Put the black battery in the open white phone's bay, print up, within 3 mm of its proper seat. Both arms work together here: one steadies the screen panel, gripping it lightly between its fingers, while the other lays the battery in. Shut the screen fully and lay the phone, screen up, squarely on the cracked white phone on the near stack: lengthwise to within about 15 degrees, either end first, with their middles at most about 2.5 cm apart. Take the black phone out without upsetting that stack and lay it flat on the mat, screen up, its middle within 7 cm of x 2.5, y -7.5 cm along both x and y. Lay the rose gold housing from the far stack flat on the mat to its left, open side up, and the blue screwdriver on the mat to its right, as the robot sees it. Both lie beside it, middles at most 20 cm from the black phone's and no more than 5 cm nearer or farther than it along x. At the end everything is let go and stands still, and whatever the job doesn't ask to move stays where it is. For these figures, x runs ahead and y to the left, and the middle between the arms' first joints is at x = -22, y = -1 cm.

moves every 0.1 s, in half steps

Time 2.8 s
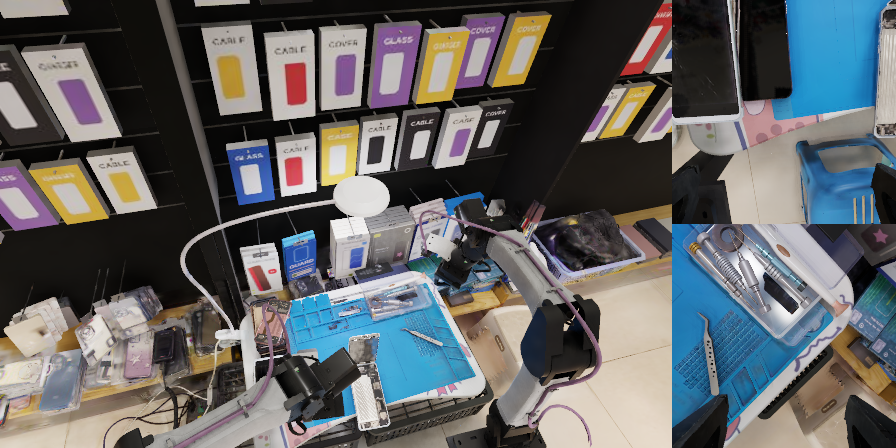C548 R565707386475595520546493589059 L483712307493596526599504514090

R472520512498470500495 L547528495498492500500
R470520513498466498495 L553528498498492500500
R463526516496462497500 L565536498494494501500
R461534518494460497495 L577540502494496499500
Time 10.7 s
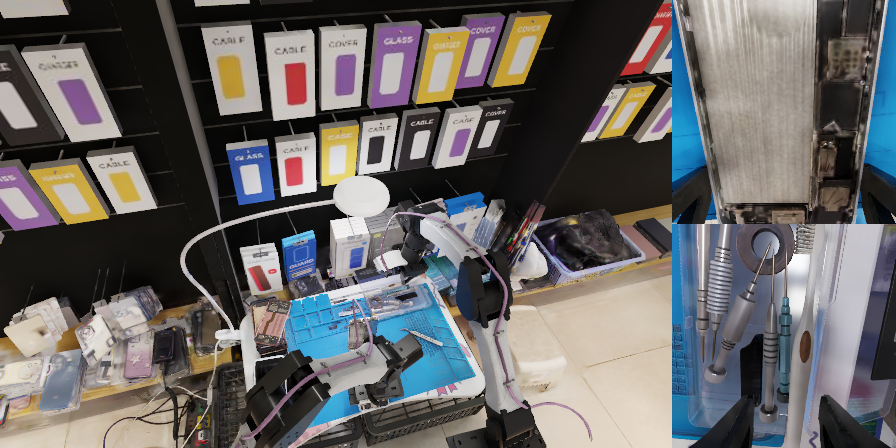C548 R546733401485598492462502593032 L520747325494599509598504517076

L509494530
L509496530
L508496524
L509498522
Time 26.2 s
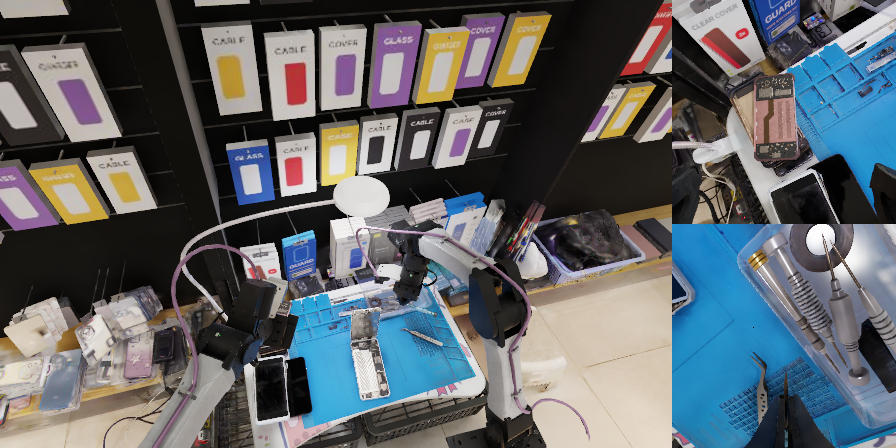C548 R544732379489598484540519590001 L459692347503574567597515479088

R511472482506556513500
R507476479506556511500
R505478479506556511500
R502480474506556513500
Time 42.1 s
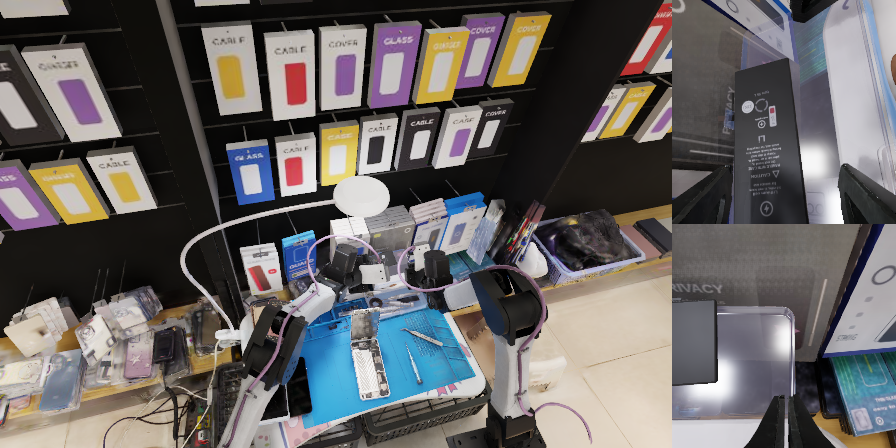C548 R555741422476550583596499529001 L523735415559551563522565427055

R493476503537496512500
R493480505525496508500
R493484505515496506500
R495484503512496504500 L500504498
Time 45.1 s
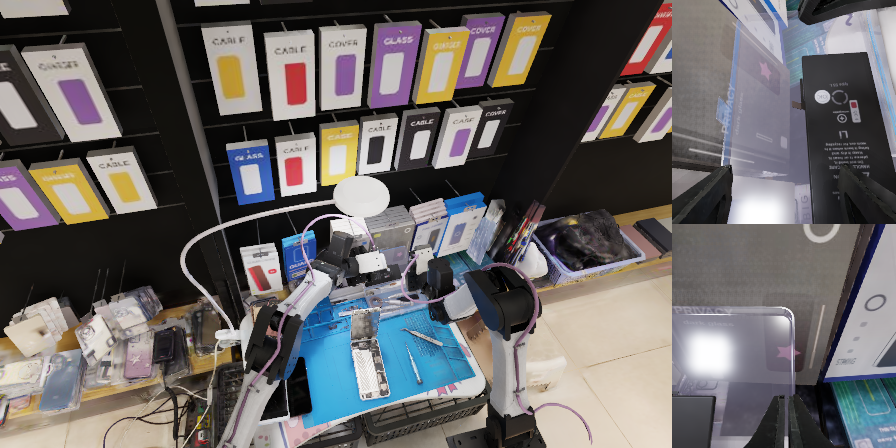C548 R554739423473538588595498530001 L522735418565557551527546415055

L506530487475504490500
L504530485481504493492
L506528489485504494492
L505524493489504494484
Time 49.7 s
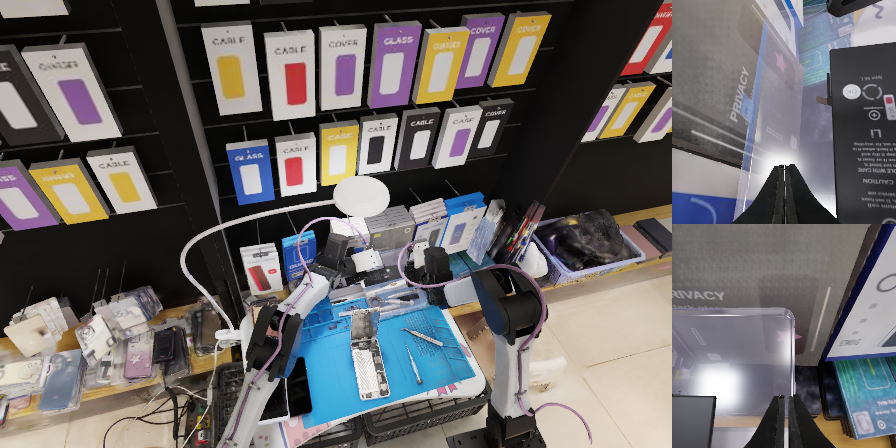C548 R554741423475554580595499531001 L521739423566551555535544417000

R502504498 L507500493498508498500
R502504498 L507500493498508498500
R502504498 L507500493498508498500
R504504499 L507500493498508498500
R504504499 L507500493498508498500
R502504498 L505500495498506500500
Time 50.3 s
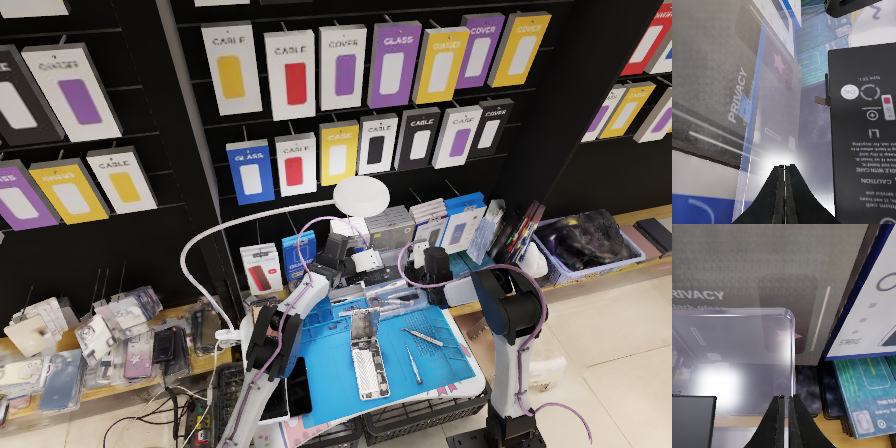C548 R554741423475554580595500530001 L521739422567551554534543417000

R502504498 L505500497
R500504498 L505500497
L504498499
L502498498
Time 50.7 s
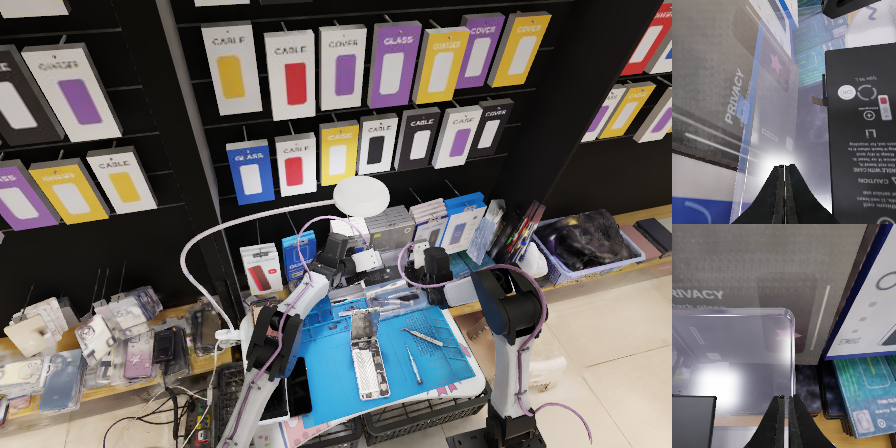C548 R554741423475554580595500530001 L521739422567552553533543416000

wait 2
L502486498
L502474498502502498500
L505460495503502496508
L507446491503502494508
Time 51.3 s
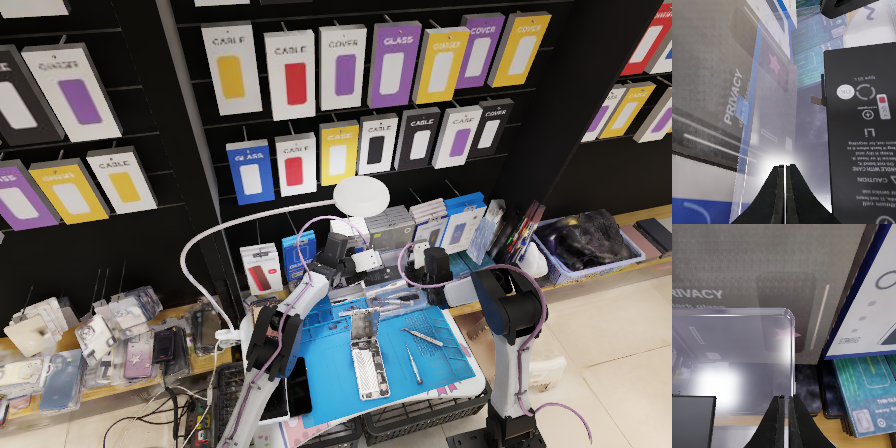C548 R554741423475554580595500530001 L521739422567552553533543416002

L510440487503502492516
L516438478502502490512
L519438471500502490519
L526438466498502488513
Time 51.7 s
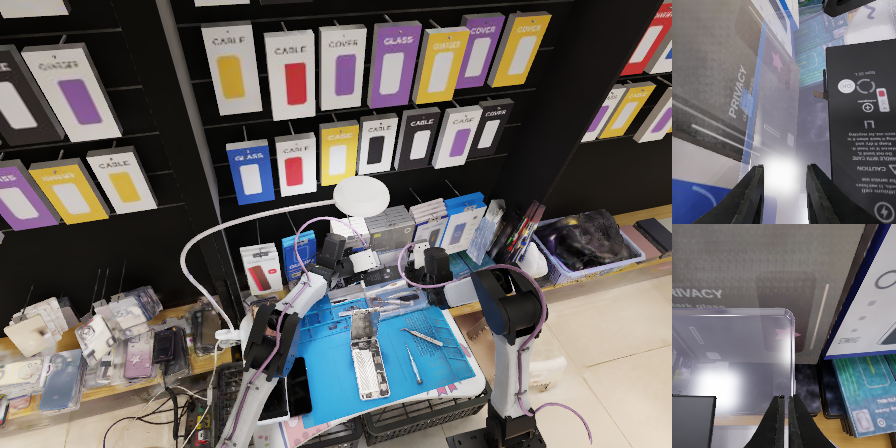C548 R554741423475554580595500530001 L520739422568551553534543416025

L527450468496502487516
L529462470494504487509
L529476468492504489511
L528486466489506490507
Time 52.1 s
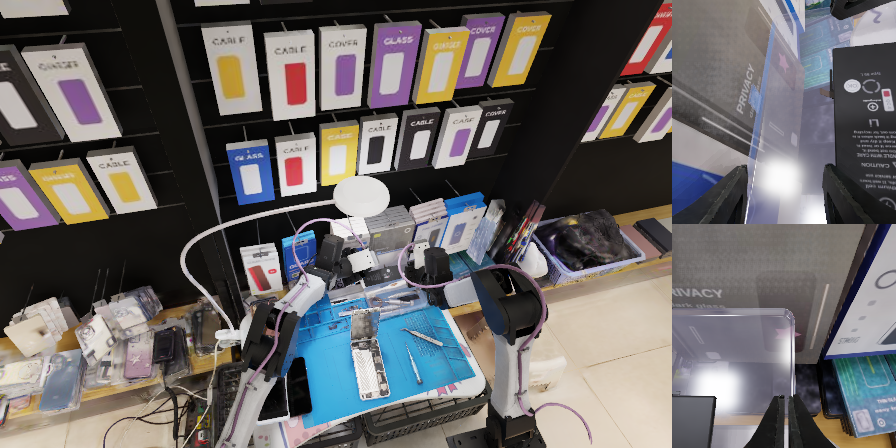C548 R554741423475554580595500530001 L519738422568548555537543418040

L528494462489506492500
L529502460486508496500
L529504460486508496500
L529510460484508497500
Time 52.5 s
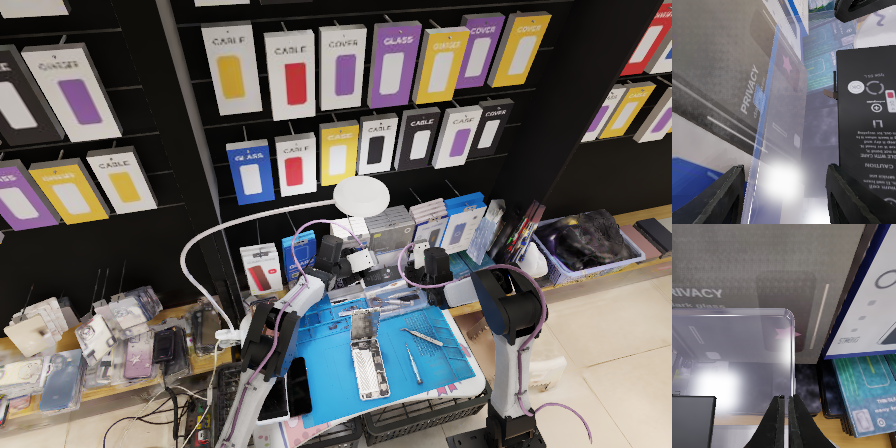C548 R554741423475554580595500530001 L518738422568547556538543418042

L528516462484508497500
L528522462484508497500
L528522462484508497500
L528522462484508497500
L528522462484508497500
L528522462484508497500
L528522462484508497500
L526520464486508500493
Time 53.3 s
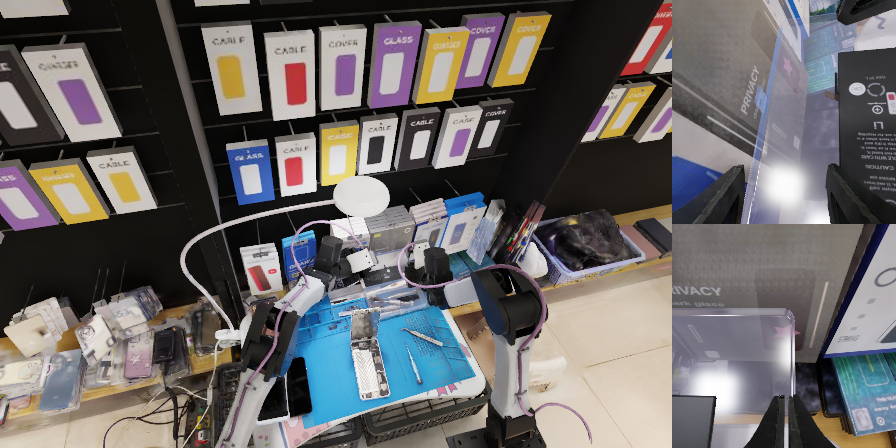C548 R554741423475554580595499530001 L519738422569546556539542418041

L524518465486508500493
L523518467488508502500
L521514469488508502500
L521514471489508502500
L521514471489506502500
L521514471489506502492
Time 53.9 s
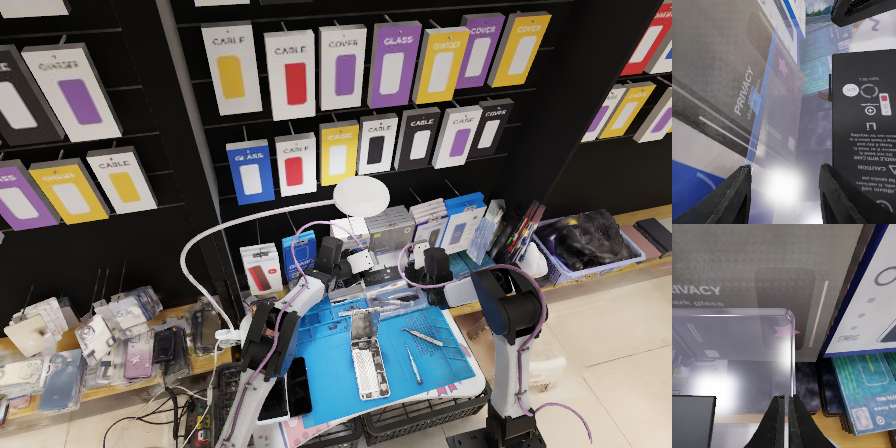C548 R555741423475555580595499530001 L519739421570546555539540417033

L519514471489506502492
L518514475489506502494
L516512478492506501500
L516510478492506501500
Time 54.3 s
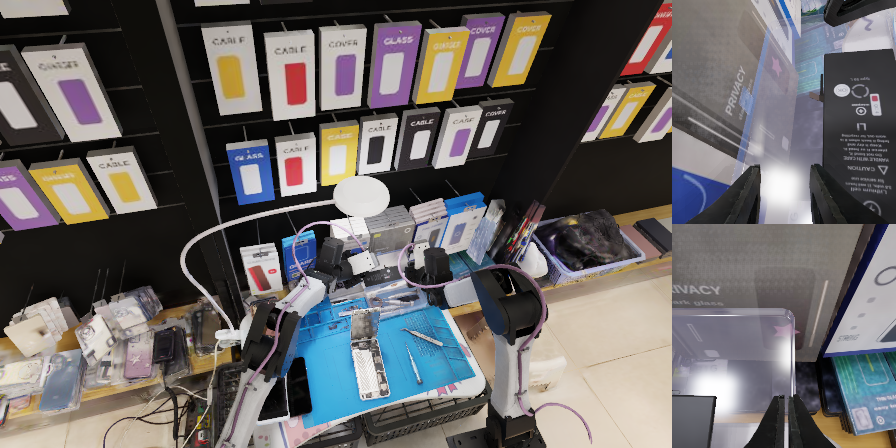C548 R555741423475555580596499530001 L520739420570547554538540417025

L515510480492506501500
L515510480492506501500
L515510480492506501500
L515510480492506501492
L515510480492506501492
L513508484494504501494
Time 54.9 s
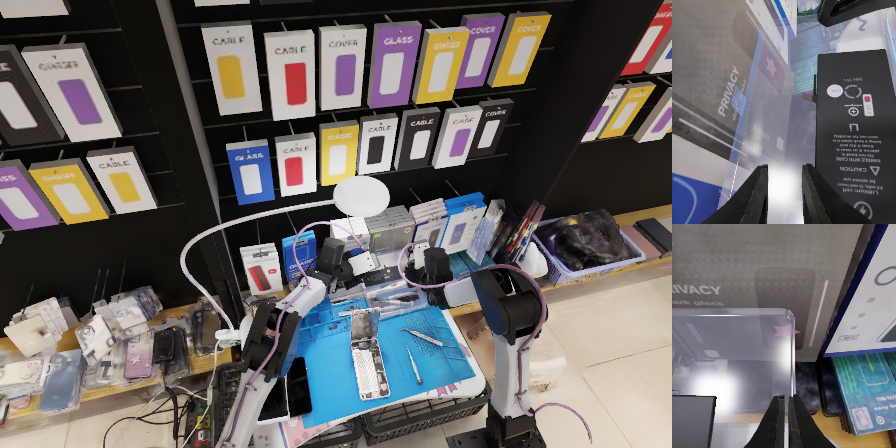C548 R555741423475555580596499530001 L520740420570548553538539416017

L510506487494504501500
L510506487496504501500
L510504487
L510506487
L510504487
L510506487496504501493
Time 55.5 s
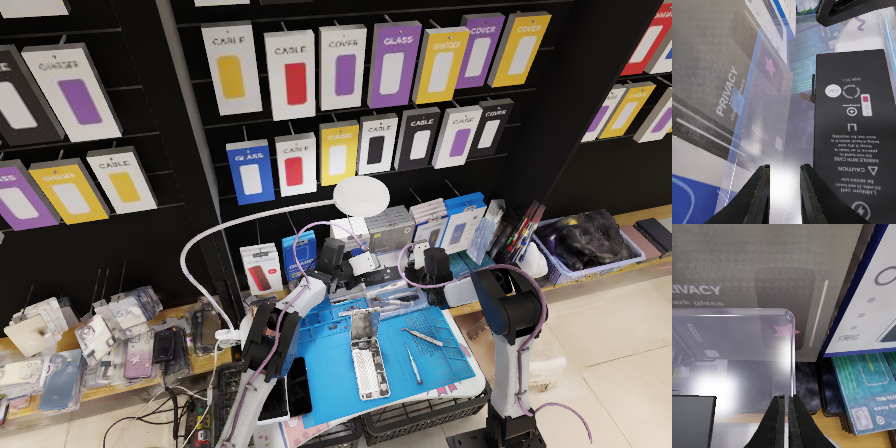C548 R555741423475555580596499530001 L520740419570548553537538415013

L510506487496504501493
L507504491496502499495
L505502495
L505502495
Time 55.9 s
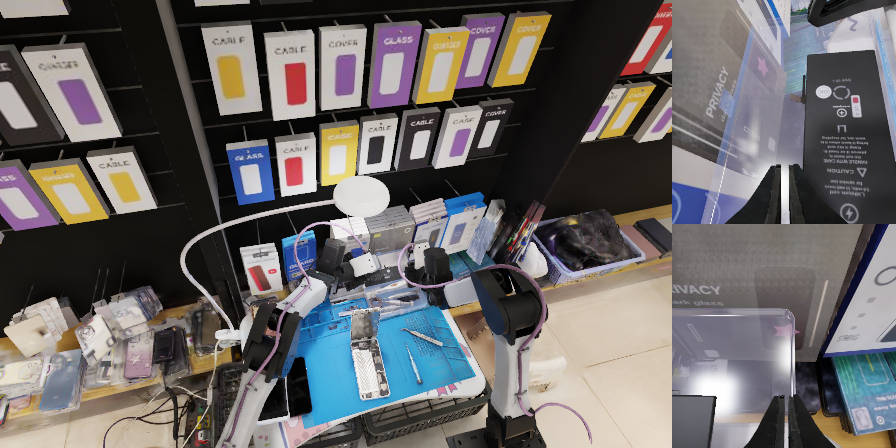C548 R555741423475555580596499530001 L521740418571549551537537415003

L505500497
L505500497
L505500497
L505500497
L505500497
L505500497
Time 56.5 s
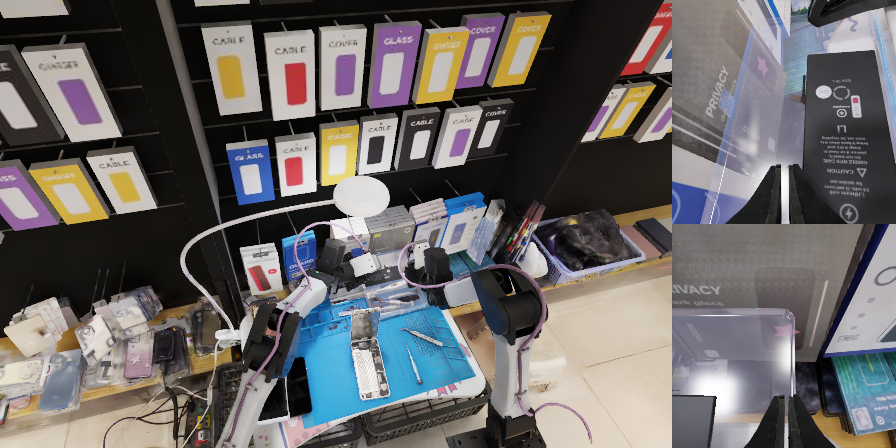C548 R555741423475555580595499530001 L521740418571549551537537415003

L503500496
L503500496
L503500496
L503500496
L505500497
L503500496
L503500496
L503500496
L503500496
L503500496
L505500497
L503500496
R500504502488500496500 L503490496
R500510502475500492500 L503482496
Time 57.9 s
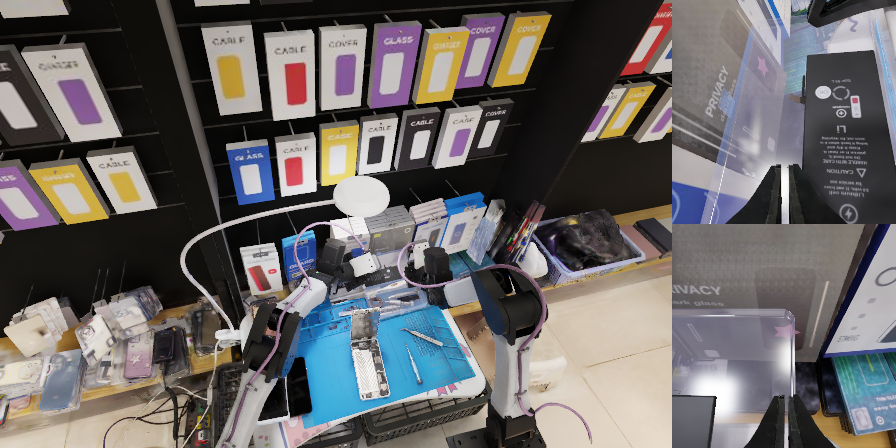C548 R554741423475556579595499530001 L521740418571549551537536415003

R500516502463500490500 L507472495504502503506
R505522497455502489500 L509462495509502506506
R507526493453506489500 L511454496515504508511
R508532489451508488500 L510448500520504511508
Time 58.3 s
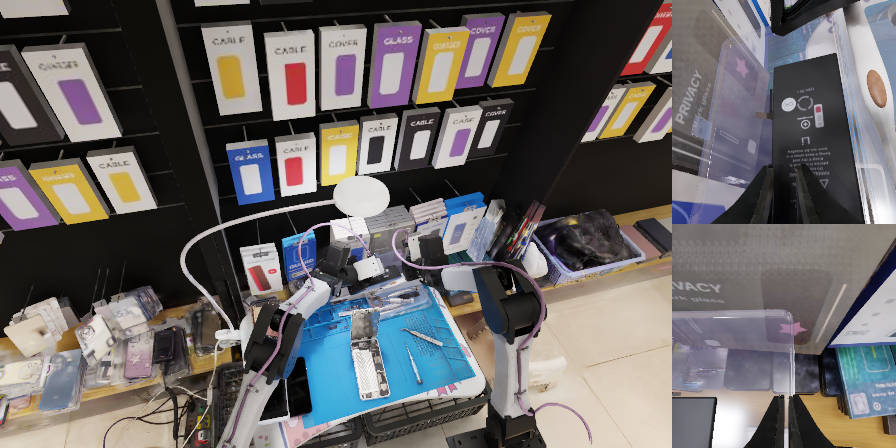C548 R553742425477570568594498534001 L525741414571553547533534412013

R511536482447508488500 L495442517528500513513
R513538480447510488500 L477440533532494513509
R514538474445510487500 L471440540536492514514
R515538470445512487500 L471438542538492516510
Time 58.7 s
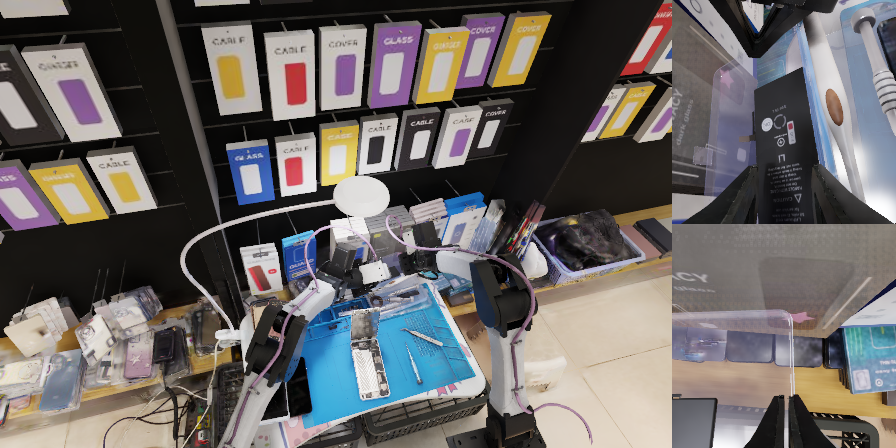C548 R552745426481583552593499536001 L526741412569554548529540413029

R518538466444514485500 L476438539538492516514
R520538463444514485500 L478440535536494516510
R520532463455514489500 L479446533534494516512
R520526463467514491500 L481452529532496513508
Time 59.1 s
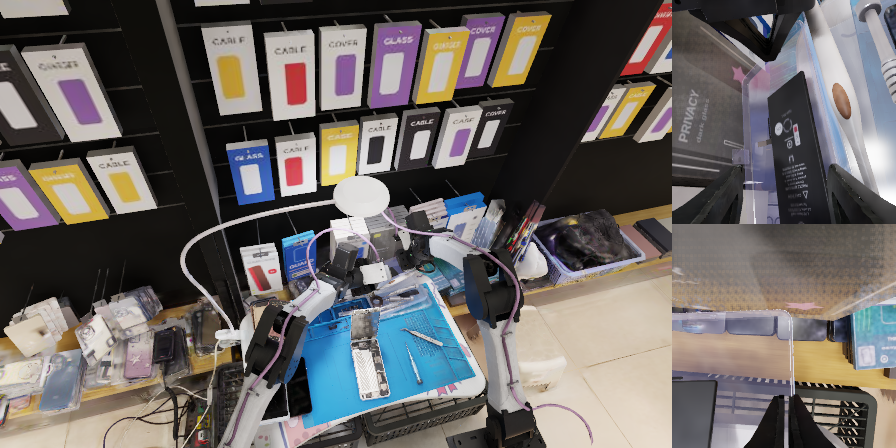C548 R552747426485592537593501536001 L525739413565555553526550417045

R520520463477514492500 L479458527526496512511
R518520464479514495500 L478466525522496512508
R519520467481514495500 L476474523519494509505
R518520466481514495500 L476474521515494508500
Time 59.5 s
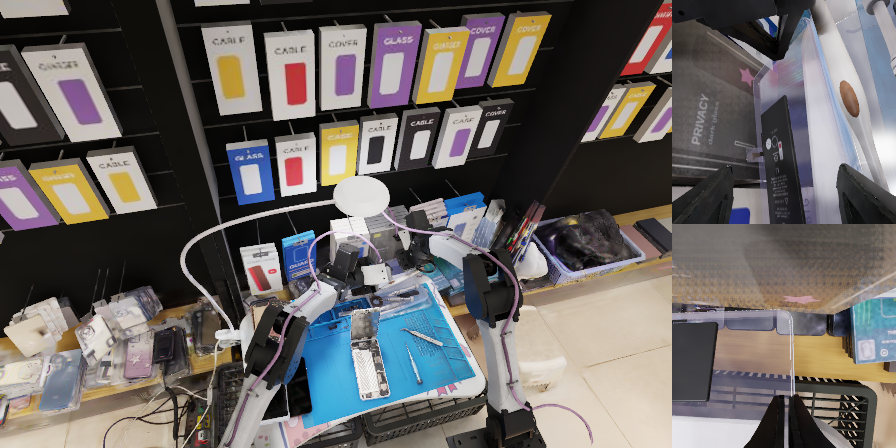C548 R553747426486593534594501535001 L525738413563554556524555420053

R515518468483512495500 L476476523513494506500
R512518474486510496500 L476476523511494506500
R510516477488506496500 L476476525511494506500
R507514481490502496500 L476476525511494506500
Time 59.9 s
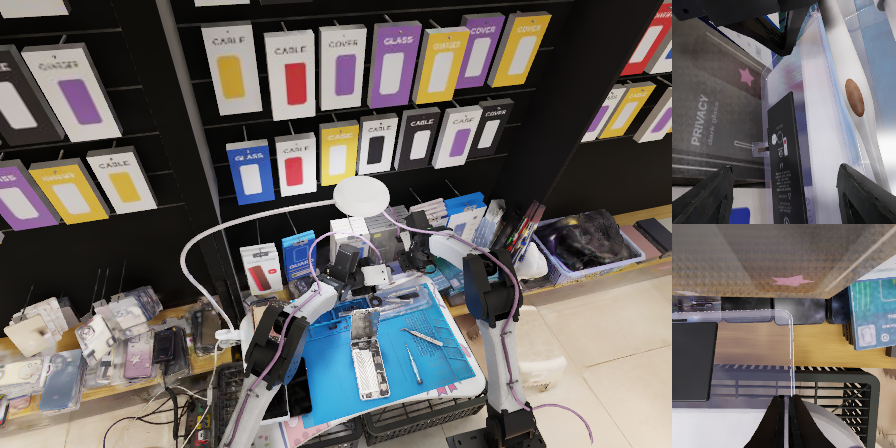C548 R554748424488594532595502530001 L525738413563554556523556420053

R506512485492500497500 L476474525512494504500
R506512487494498497500 L478474523512494504500
R504510488494498497500 L478474523510494504500
R504510488494498497500 L480476523510494502500
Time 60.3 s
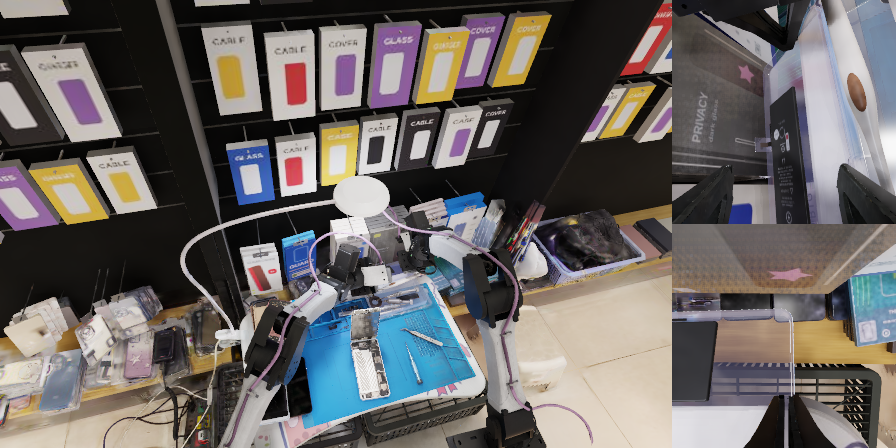C548 R554748423489594531596502529001 L525738413561555557521557421054

R504510488494496497500 L485476520508494499500
R504508490 L491476517509496497500
R501506492 L494476515507496497500
R499504494 L496476515507498495500
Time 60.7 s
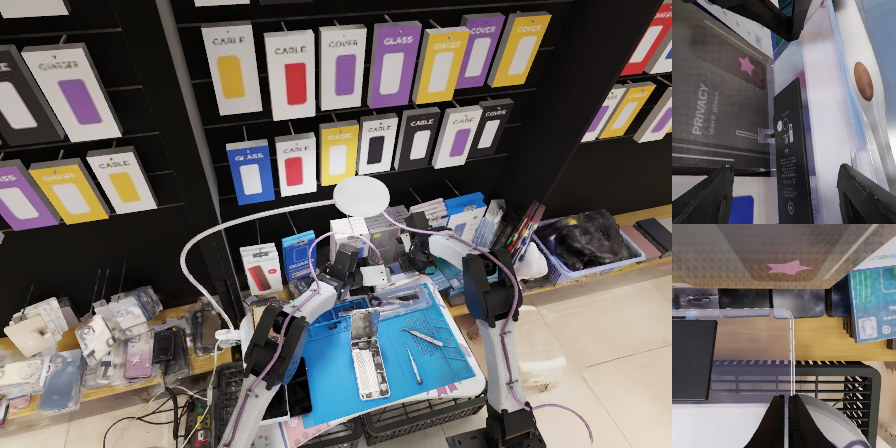C548 R554749423489595530596502529001 L523739413559556557521558421054

R501504494 L498474514507498495500
R501504496 L502474511509500495500
L507472509509500495500
L509472509509502493500
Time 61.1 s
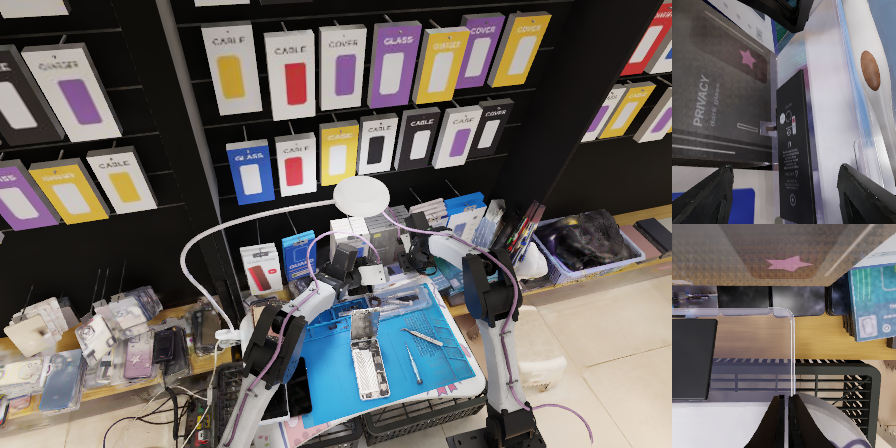C548 R554749423490595529596502529001 L522739414559557558522557421054

L509472509509502493500
L509472507509502495500
L509476507507502495500
L507480505505502497500
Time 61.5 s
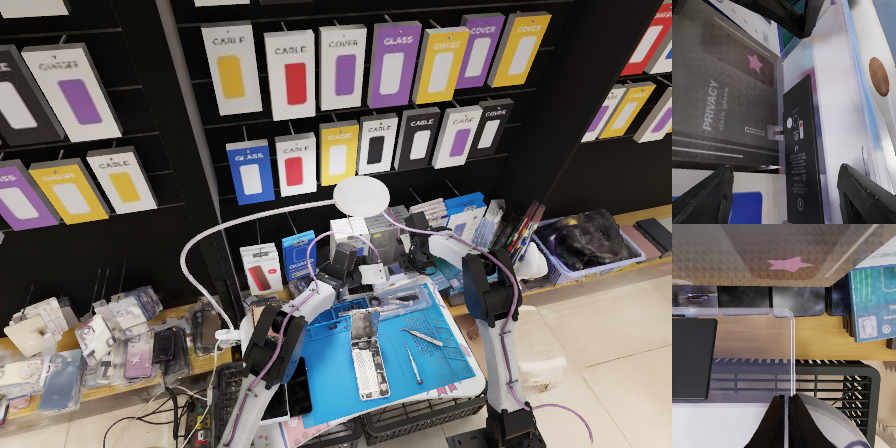C548 R554749423490595529595501530001 L523738414559555559523559422054

L506482503
L506486501
L506486501
L504486501
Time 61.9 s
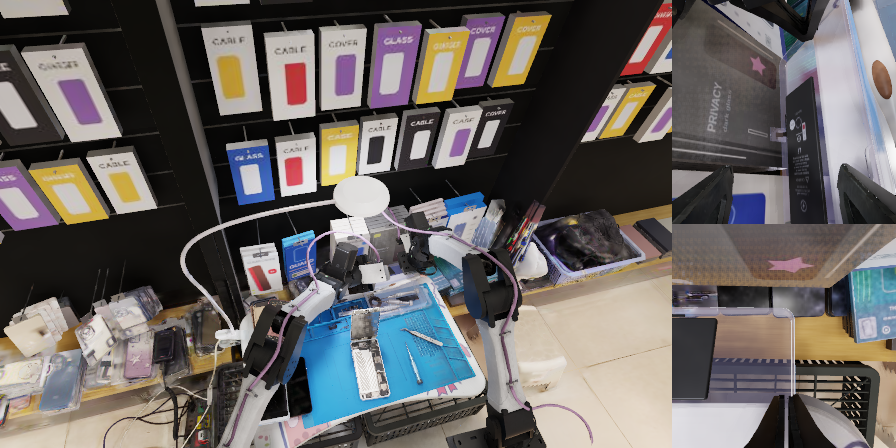C548 R554749423490595529595501530001 L523737415560554559523559423054

L504488501
L504492501
L504494501
L502498500
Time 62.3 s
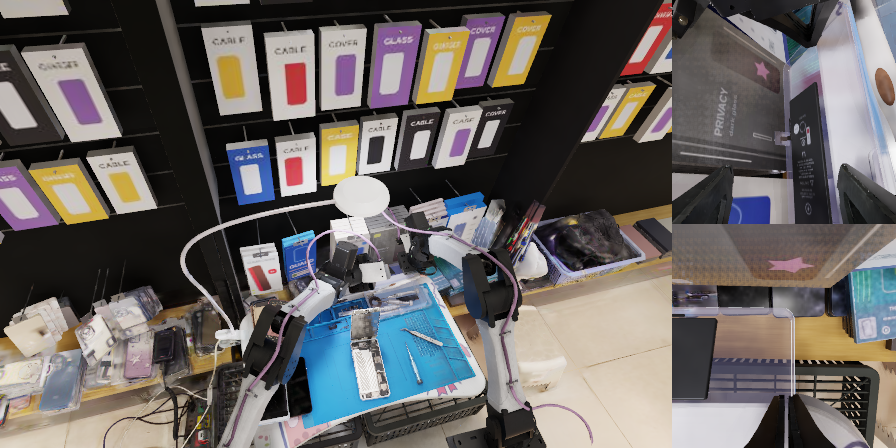C548 R554749423490595529595501530001 L523736415560553559523560423054

hold
hold
hold
R500496500506502501500 L500504502
R500492502512502504500 L499506506
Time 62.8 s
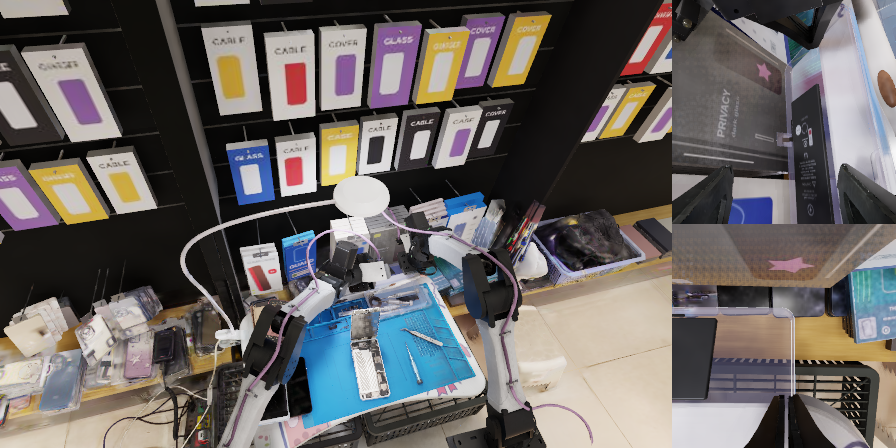C548 R554749423490595529595501530001 L523735415561553559523560423054

R500488500517502505500 L499510508
R500484500519502507500 L497520508
R500482500527502508500 L494532501493500503500
R499480504535502512500 L492542499491498505500
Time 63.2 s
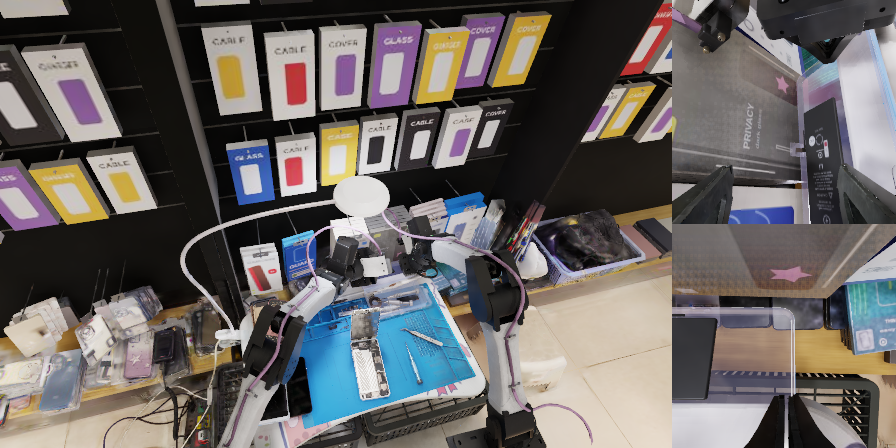C548 R554748423487591540595501531001 L524730417562550561524562425054

R499476504539502512500 L490550496491498505500
R499476506541502513500 L490550496491498505500
R497474504541502513500 L490548496491498505500
R497474504543502513500 L490548496491498505500
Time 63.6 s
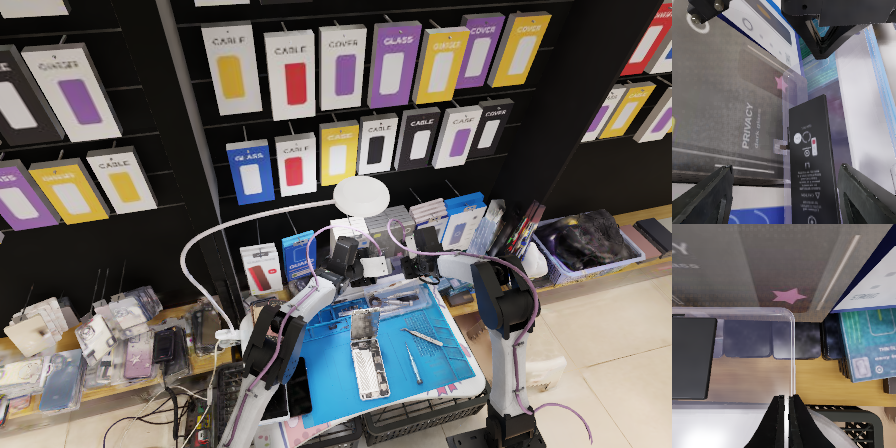C548 R554746424482580557595500531001 L524730417562550561524562425054

R500474502543502513500 L490548496491498505500
R500472502543502513500 L490546496493498505500
R502474498542502515500 L490544496493498505500
R502474498542502515500 L492536497493500503500
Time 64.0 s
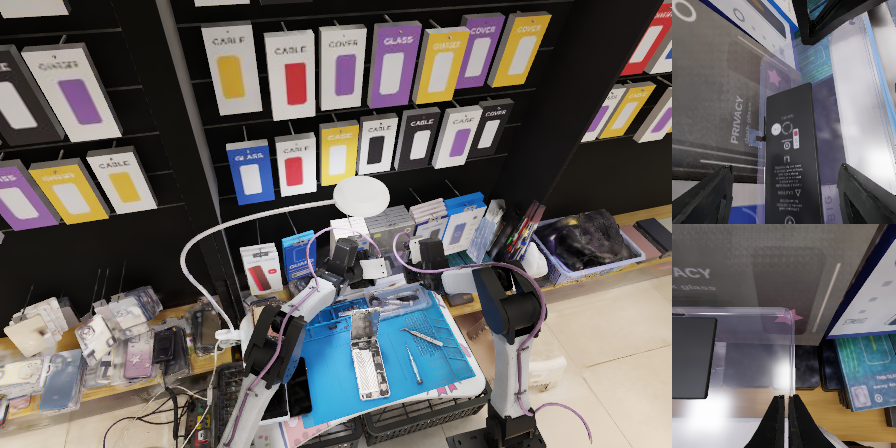C548 R554743424478566572595499531001 L524734417561552560523561424054

R500474498544502515500 L494524497
R501474496542500515500 L496512497
R501472496544500515500 L500504498
R501472496544502515500
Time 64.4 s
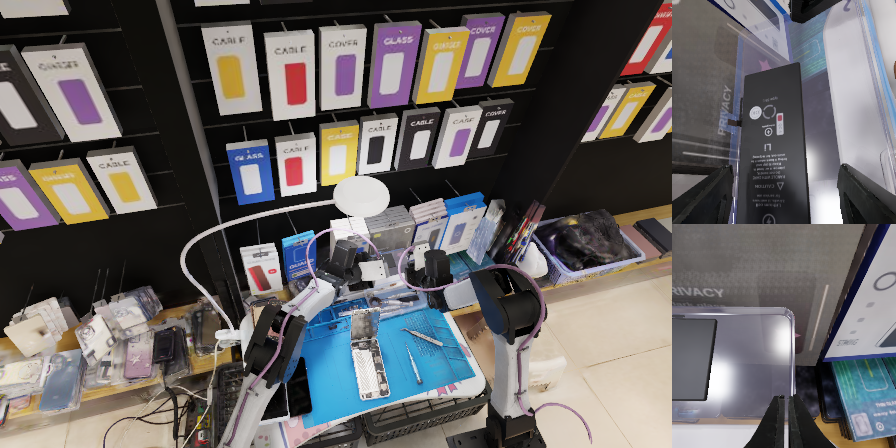C548 R554741423475549583595498530001 L523736417560553559523560423054

R498476498535500512500
R498480500523500510500
R500486502513500506500
R498486500511500506500
